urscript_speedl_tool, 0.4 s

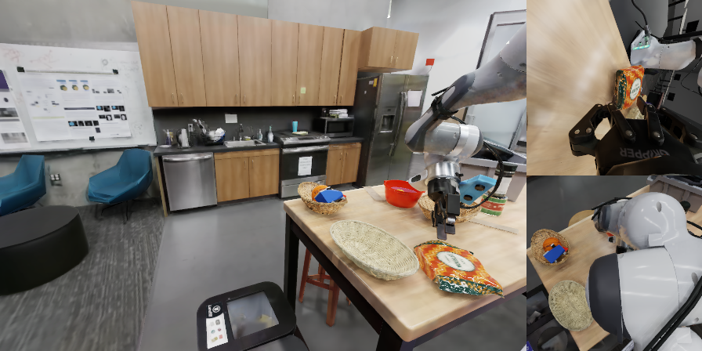R 508 351 505, -31 65 -69, -28 -76 -59, 52. Camera 414, 0 33 94, 100 1 0

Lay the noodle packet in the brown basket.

speedl(in_tool([0.000, -0.001, 0.043, 0.00, 0.00, 0.00]), a=5)
rq_move(105)
